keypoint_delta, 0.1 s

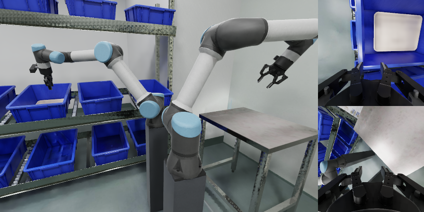R 623 120 900, -47 85 24, 76 52 -38, 50. L -822 180 1151, -13 93 34, -35 -36 87, 45. Camera 445, 0 28 96, 100 0 0

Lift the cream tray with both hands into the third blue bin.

R500500500497498501504502498 L529484472498499504502503496
